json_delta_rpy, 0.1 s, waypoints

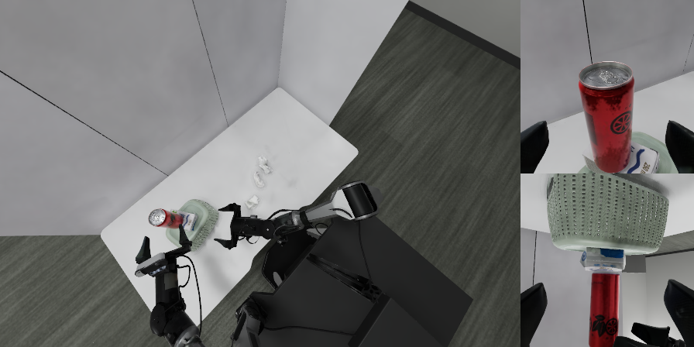R 305 163 171, 63 59 -50, -68 73 0, 99. L 390 303 260, 88 -34 -32, -39 -92 -9, 99. Camera 188 69 875, 22 -21 -95, -68 -73 0

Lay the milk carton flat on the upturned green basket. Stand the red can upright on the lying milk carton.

{"right": {"position": {"x": 0.0, "y": -0.1, "z": -0.2}, "rotation": {"roll": -0.2, "pitch": 0.1, "yaw": -0.1}, "grip": 1.00}, "left": {"position": {"x": -26.3, "y": 5.6, "z": -1.7}, "rotation": {"roll": 0.2, "pitch": 1.3, "yaw": 0.6}, "grip": 1.00}}
